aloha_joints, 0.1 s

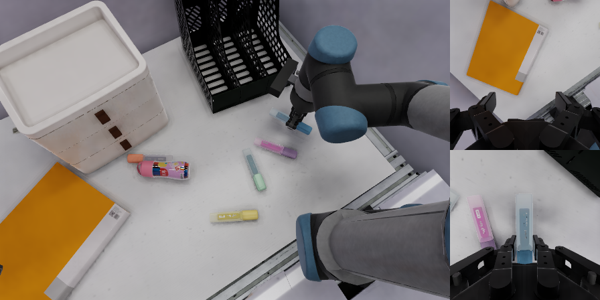R joints -208 -94 145 -141 -90 -55, 346 -339 60, 0 0 -100, 45 -89 0, 23. L joints -203 -116 115 -88 -90 17, 330 307 324, -2 1 -100, -65 -76 0, 85. Camera 152 7 744, 30 -20 -93, -53 -85 1
[-3.548, -2.022, 2.012, -1.541, -1.570, 0.296, 1.00, -3.637, -1.634, 2.522, -2.459, -1.574, -0.967, 0.27]

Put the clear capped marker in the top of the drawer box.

[-3.548, -2.022, 2.012, -1.541, -1.570, 0.296, 1.00, -3.552, -1.635, 2.417, -2.352, -1.574, -0.832, 0.00]
